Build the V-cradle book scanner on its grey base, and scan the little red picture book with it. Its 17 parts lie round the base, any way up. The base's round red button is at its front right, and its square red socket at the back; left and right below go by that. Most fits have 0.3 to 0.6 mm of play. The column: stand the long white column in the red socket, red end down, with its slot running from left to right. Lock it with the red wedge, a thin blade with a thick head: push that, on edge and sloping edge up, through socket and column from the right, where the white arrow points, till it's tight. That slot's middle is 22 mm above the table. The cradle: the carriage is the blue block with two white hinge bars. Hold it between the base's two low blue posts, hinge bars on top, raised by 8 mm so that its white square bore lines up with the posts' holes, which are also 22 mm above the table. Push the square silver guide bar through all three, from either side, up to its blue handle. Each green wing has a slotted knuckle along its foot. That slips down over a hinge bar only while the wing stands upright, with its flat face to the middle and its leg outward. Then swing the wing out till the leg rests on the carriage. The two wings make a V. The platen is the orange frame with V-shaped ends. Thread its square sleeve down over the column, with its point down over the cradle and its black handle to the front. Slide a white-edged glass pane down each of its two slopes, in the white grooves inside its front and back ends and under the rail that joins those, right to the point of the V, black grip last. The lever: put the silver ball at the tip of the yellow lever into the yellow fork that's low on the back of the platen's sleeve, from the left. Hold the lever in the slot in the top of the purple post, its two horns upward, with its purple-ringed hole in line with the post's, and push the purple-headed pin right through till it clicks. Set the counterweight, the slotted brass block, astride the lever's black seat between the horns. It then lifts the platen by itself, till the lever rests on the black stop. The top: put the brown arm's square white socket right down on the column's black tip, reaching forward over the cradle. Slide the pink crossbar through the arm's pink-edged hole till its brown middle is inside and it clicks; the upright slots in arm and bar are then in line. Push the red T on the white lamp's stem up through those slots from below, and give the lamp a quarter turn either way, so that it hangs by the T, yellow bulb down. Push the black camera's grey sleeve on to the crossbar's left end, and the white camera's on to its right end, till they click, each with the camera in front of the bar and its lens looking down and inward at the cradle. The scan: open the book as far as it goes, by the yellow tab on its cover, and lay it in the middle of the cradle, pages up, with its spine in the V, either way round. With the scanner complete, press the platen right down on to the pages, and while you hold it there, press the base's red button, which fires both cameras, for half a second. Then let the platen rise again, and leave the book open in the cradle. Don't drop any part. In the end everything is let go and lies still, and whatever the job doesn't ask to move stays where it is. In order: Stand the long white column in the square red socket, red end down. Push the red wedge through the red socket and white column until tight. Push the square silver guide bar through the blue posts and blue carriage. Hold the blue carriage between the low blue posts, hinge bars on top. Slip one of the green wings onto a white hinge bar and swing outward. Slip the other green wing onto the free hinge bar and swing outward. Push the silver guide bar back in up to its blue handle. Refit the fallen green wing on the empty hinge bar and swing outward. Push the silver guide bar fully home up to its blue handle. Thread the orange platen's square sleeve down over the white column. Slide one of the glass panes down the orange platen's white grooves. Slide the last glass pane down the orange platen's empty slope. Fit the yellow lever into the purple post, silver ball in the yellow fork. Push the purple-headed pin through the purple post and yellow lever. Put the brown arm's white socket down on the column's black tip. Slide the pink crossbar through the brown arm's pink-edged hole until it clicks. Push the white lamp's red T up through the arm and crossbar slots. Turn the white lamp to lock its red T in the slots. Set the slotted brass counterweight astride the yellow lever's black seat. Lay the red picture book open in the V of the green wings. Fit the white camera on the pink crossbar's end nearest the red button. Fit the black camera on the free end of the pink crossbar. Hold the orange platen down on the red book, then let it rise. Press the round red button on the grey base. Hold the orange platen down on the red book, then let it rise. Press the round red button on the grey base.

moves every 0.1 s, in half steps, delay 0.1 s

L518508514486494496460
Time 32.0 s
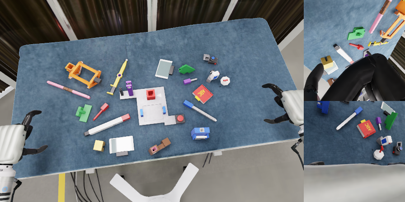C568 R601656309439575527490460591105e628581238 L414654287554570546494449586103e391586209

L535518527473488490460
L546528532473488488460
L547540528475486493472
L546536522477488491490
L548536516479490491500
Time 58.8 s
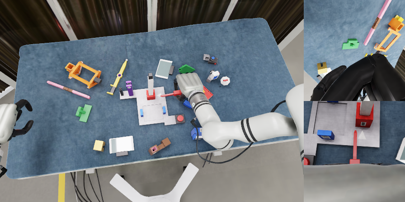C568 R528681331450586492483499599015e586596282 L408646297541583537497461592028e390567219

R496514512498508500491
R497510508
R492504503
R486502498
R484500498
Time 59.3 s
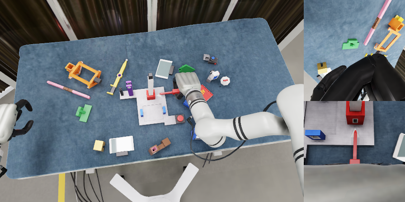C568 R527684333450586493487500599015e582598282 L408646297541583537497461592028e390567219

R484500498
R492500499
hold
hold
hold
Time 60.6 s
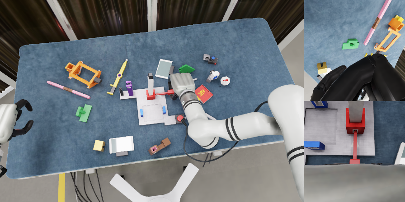C568 R522684332450586493487500599015e578599283 L408646297541583537497461592028e390567219

R488500498
R486498498
R486498498
R484500498
R484500498
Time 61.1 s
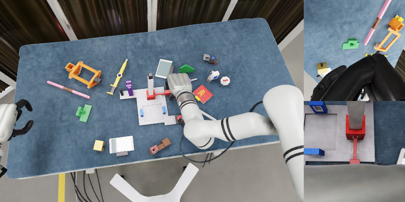C568 R519684332450586494487500599015e576600283 L408646297541583537497461592028e390567219

R488500498
R488500498
R486500498
R486500498
R486500498
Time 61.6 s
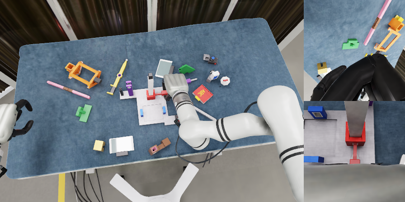C568 R516684332450586494487500599015e573601283 L408646297541583537497461592028e390567219

R486500498
R484500498
R482500498
R500500500500500500491
R500500500
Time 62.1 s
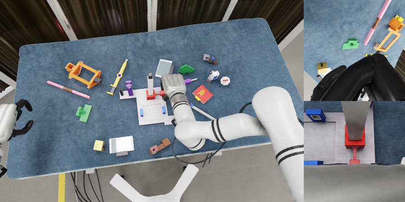C568 R515684332451587494488500599015e571602283 L408646297541583537497461592028e390567219

hold
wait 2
R494500499
R488498496
R486498496
R484498498
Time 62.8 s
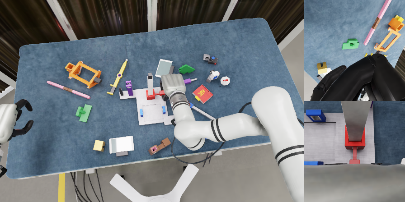C568 R514684332451587494488500599015e570602283 L408646297541583537497461592028e390567219

R500500500500500500491
R500500500
hold
hold
hold
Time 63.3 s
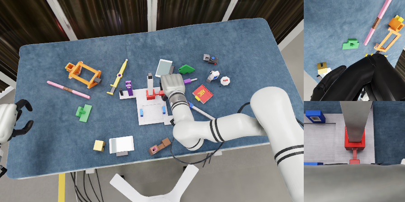C568 R514684332451587494489500599015e570602283 L408646297541583537497461592028e390567219

R494500499
R488498498
R486498496
R484498496
R500500500
R500500500500500500491
hold
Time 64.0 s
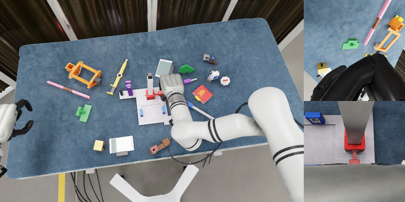C568 R513684332452587495489500599015e569602283 L408646297541583537497461592028e390567219

hold
hold
hold
R500500500500500500523
R500500500500500500523
R500500500500500500511
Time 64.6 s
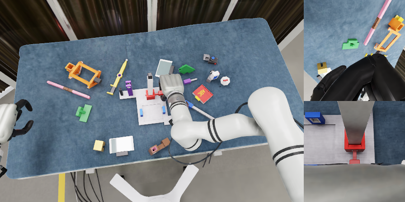C568 R513684332452588495489500599019e568602283 L408646297541583537497461592028e390567219

hold
hold
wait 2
R508488501
R518474504
R527456508
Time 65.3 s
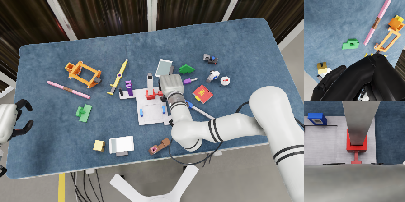C568 R513683331452588494488501599024e569601283 L408646297541583537497461592028e390567219

R531448506
R520466505
R509488505
R504498502
R504498502
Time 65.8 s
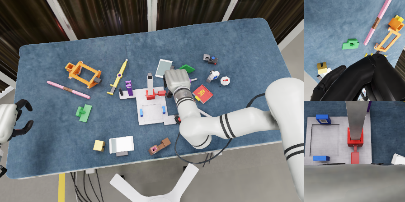C568 R517675332452588495489500599025e575595285 L408646297541583537497461592028e390567219

R504498502
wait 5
R508502503498498516471
R517502506496498532471
R532516504496502534500
R528526500496502534500
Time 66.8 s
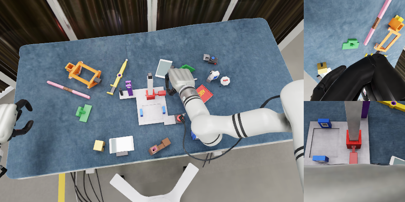C568 R519675333439579493488499599000e583596282 L408646297541583537497461592028e390567219

R519532494494500529500
R515530496495502522500
R509526495496502518500
R501518494496500512500
R500514498496500512500
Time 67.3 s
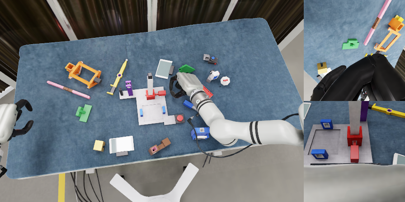C568 R522681332422562491489500599000e594603275 L408646297541583537497461592028e390567219

R492512501496498518500
R494518499496498518500
R494518499496500516500
R496512498497500508500
R498506498
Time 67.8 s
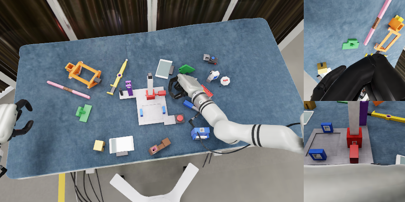C568 R521684333414551489488502599000e597608271 L408646297541583537497461592028e390567219

hold
hold
hold
R494500501
R490498503
R488498500
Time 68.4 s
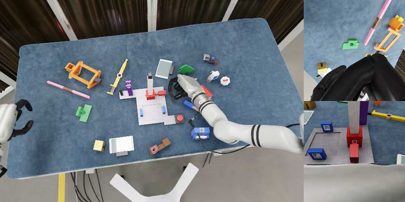C568 R520684333414550489488502599000e596608271 L408646297541583537497461592028e390567219

R488498498
R490498499
R488498498
R488500498
R488500498
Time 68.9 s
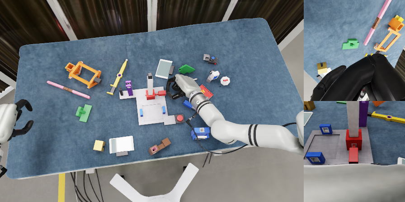C568 R518684333414550489488502599000e595608271 L408646297541583537497461592029e390567219

R490500501
R488498498
R486500496
R482498496
R500500500500500500500
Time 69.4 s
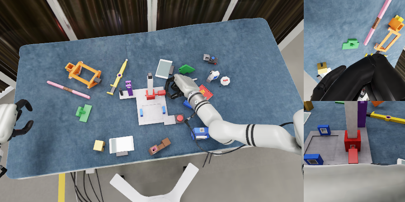C568 R517684333414551490489502599000e594609272 L408646297541583537497461592029e390567219

R500500500
hold
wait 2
R496500499
R492498499
R488498498
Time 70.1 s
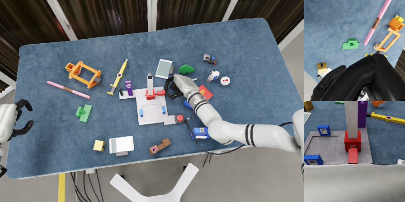C568 R517684333414551490489502599000e593609272 L408646297541583537497461592029e390567219

R486498496
R485498494
R483498492502496502500
R500500500500500500500
R500500500500500500500
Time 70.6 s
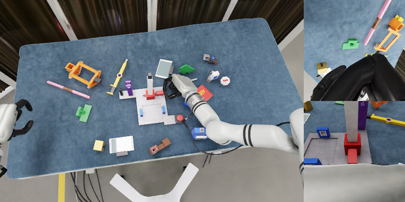C568 R515684333414551490489501599000e592609272 L408646297541583537497461592029e390567219

R498496502
hold
hold
hold
R497502496
R493504493498498502500
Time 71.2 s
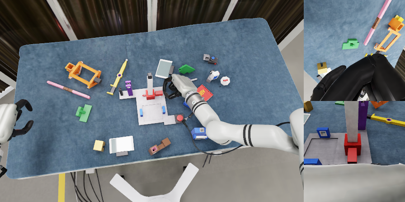C568 R515684333414551490489501599000e592610272 L408646297541583537497461592029e390567219

R493504493
R495502495
R495502495
R495502495
R495502495
R497502496
R497502496
R497502496
R496502498
R496500498
R500500500
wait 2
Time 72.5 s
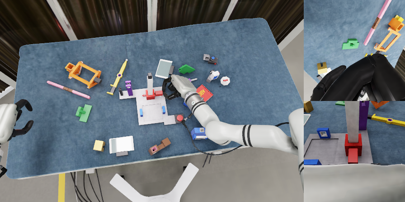C568 R514684332414550489489502599000e592610272 L408646297541583537497461592029e390567220

hold
R524494499503502494500 L522512501495508491496
R546488500507504491500 L546524502490516483500
R564478502510506487500 L561530500490518487500
R574470504512508483500 L565530498491514491500
R572464501512508483500 L569530499493514489500
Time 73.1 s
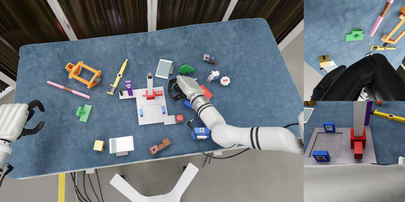C568 R521682331418556492489498599000e597607271 L417650297552581528502466594029e391568222

R546478504507506491500 L542518499497508494500
R548478504509504489500 L542516499497508496500
R565470498514504484500 L557520499497510494500
R579464500516506482500 L573524499495514491500
R556476501509504489500 L549516498497510494500
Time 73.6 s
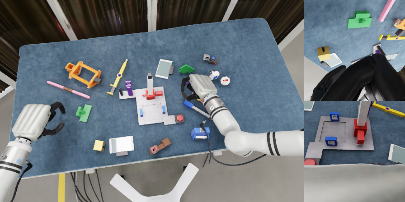C568 R534675329425566500490490599000e604602269 L431656297559578520509469595029e391574226

R554478501511504489500 L548514500499510496500
R567472499516502484500 L561518500497512496500
R577468498519504480500 L573522499497514494500
R556478501514504486500 L546512500499508496500
R555478499511502489500 L548512500498510498500
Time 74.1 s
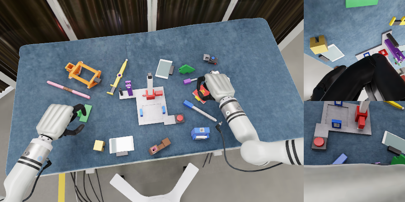C568 R547669327434574508489480597000e611597264 L446660297564576512517471594029e393580231

R565470496516500486500 L560514504498512498500
R579466498518502482500 L574518502499516496500
R557478499514502488500 L546512502498510498500
R557474497511502489500 L548510502498510498500
R565466494513500490500 L562512504498514498500
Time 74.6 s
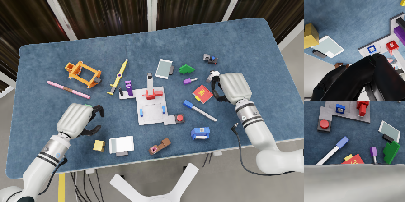C568 R560663325441579516485470594000e617592259 L459663297566575504526472592029e396585236

R577460496514502488500 L574514502498516498500
R557476497509502489500 L546508502500510498500
R553470497507500493500 L548508504500510498500
R559462494507500495500 L562512506500514500500
R573456493509502491500 L576512504498518500500
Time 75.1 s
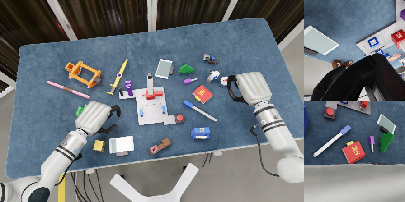C568 R572655323446581521481464591000e622584254 L474666298567574496536472589029e401589242

R551470495507500493500 L548508504498512500500
R545472498505500495500 L548506504500510500500
R545468496 L559510508500514502500
R553464495505502495500 L576510506498516502500
R539474497503500494500 L548508506500510500500
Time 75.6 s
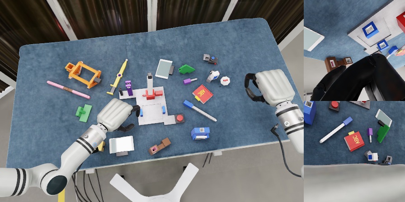C568 R583648321447582523479461590000e625574249 L489669299565575487547473584029e408592250

R522486501 L550506506498510500500
R512494504 L561510510498514504500
R508494503 L577506510498516502500
R508494503 L548506506500510502500
R508494503 L547506510498508502500
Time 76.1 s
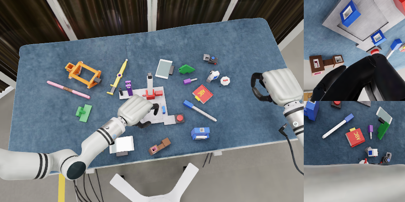C568 R586646320449583523478462590000e625571248 L504671301562576479557475579029e417594258

R506494503 L558510516496510503500
R506496503 L575506516498512504500
R504498502 L549506508498508502500
L547506514496506501500
L555510525493506505500
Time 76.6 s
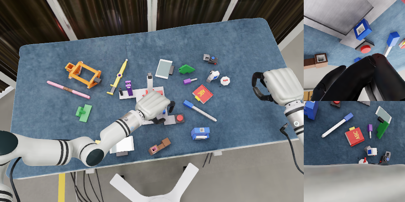C568 R586646321449583524478461590000e625571248 L517673305558577473563479575029e428595264

L571506527493506505500
L549506514496504503500
L539508523492498503500
L538512537488494502500
L541506538490496501500
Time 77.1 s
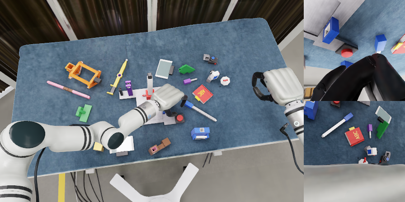C568 R586645321449583524478461590000e625571248 L529675313554577467565487575029e440594268

L533508524492498503500
L522506515494498503500
L514506514492494501500
L508508517492492501500
L506508517492492501500
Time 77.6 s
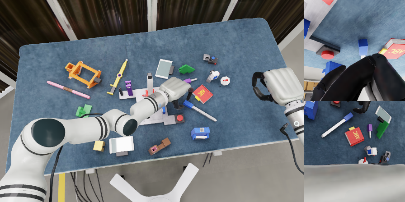C568 R587645321449583524478461590000e625571248 L535677319554576464562493579029e449594270

L504506513492492499500
L505506511494494499500
L505506511494494501500
L505506511494494501500
L503506508496496499500
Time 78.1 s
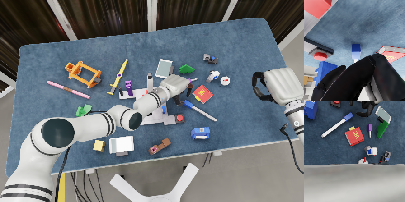C568 R587645321449583524478461590000e625571248 L536679323557574463556498583029e453594270

L502504502
hold
hold
hold
L502516498
L504528497498498500500
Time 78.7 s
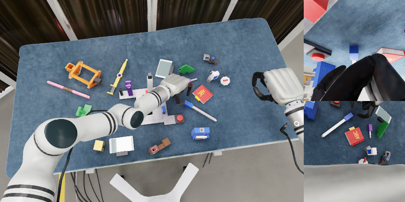C568 R587645321449583524478461590000e625571248 L536679324557573463555499583029e454595269

L503532492
L503518494
L502514496
L504514499
L502516496
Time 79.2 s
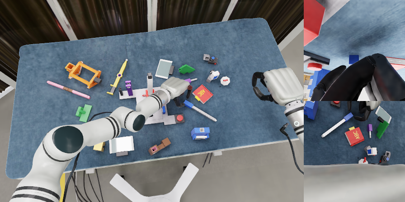C568 R587645321449583524478461590000e625571248 L537685323558573463554500584029e456601267

L502514496
L502512498
L502512498
L502510498e512500500
L504506497e514496502
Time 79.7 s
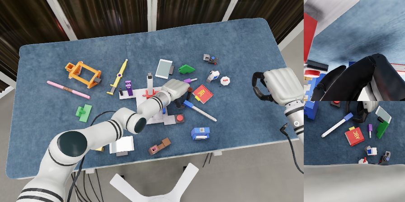C568 R587645321449583524478461590000e625571248 L537688323558572463554500584029e457604265

L504502499
hold
hold
hold
L500500500502502500472
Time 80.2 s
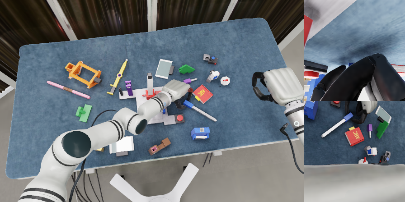C568 R587645321449583524478461590000e625571248 L538688323558572463554500584029e459604265

L500500500500500500472
L498500500500500500489
L500500500500500500489
L500500500500500500489
hold
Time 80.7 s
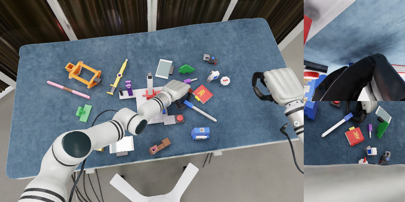C568 R587645321449583524478461590000e625571248 L538689322558573463555500584016e458603265

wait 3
R491504491507492489540 L500476500502500498490
R484510484513482479540 L500454500504500499490
R470522468513478479540 L500436498516498488490
R463526461513478477539 L502432488529498480490
R454530454513476479527 L485442474531496480490
R454528454513476479511 L474444468529494480490
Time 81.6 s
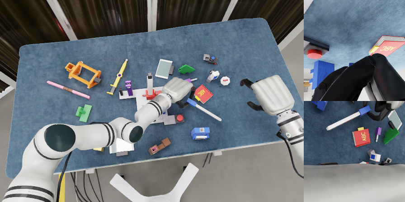C568 R580649314462589527455457578061e625577247 L539676319564572473555482582016e451599268

R472520470506486489500 L478466485518494486490
R477516477503488492500 L468476486513492490490
R471516472508484487500 L453470476518490488490e459512487
R466520467508484487500 L447470471518490488490e458514482
R470518468507484489500 L440470478515488492490
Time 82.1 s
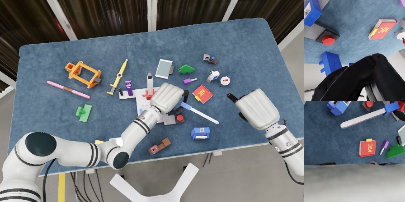C568 R572653306471591529438459567065e625583247 L530666313574567490546462580016e440603264

R470518468506484489500 L436474480513486492490
R470518470506484487500 L434478481511486491490
R479512479503490492500 L459488487506492497490
R481512479505490493500 L457488488504492499490
R475516475507484489500 L442482484506488497490
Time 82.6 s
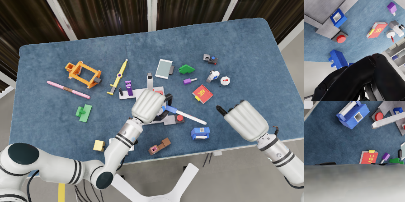C568 R566657300477592532426462556065e625586247 L516661308578563503535452580016e430606258

R470518470506482489500 L427482485506484497490
R482512482503490492500 L457488490504490499490
R480510481503490492500 L457490490504490499490
R477514475508484487500 L441486486504488499490
R472516470508482487500 L427486486502484500490
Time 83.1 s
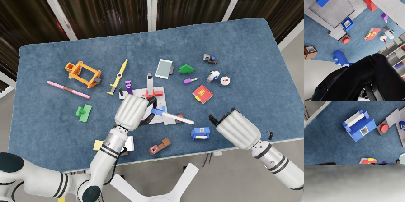C568 R561660294483592535416467544065e624589248 L503657304578561514526448581016e422607253

R482512482503490492500 L455490492502490500490
R482510484503488492500 L457492492502492500490
R479512479506484489500 L441488488502488500490
R475514473506482487500 L427486488502484502490
R482510482503490490500 L455492492500490500490
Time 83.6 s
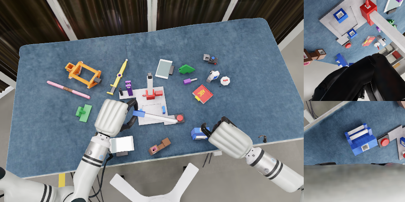C568 R556663289488591539408475531065e623590249 L488654302576561524517447583016e414606248

R482510484503490492500 L454492494500492500490
R480512481506484489500 L441490490500490502490
R479514477508482487500 L426488492501486504490
R486508484505490491500 L456492494500490502490
R488508486503488490500 L456492494500492502490
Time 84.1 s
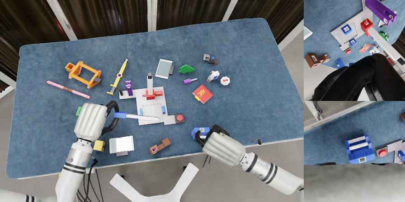C568 R552666285493590543403483519065e622590250 L473652300572562531509447584016e407602243

R486510484506484489500 L441490492498490504490
R486512482506482485500e499494504 L424488492499486506490
R491508489503490490500 L454492494500492502490
R494504497505490493500 L454492496498494502490
R495508495508486487500 L440490494498492504490
